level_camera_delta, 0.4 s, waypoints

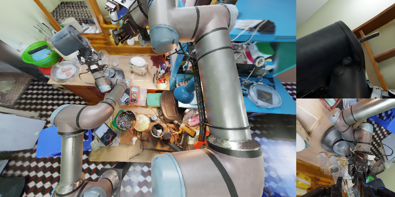R -149 274 438, -67 68 29, -62 -29 -73, 30. L -445 390 558, -35 -61 71, 83 16 54, 62. Camera 790, -1 91 41, 100 2 0

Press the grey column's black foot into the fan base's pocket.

R500500500500500500501 L502497499499500500460
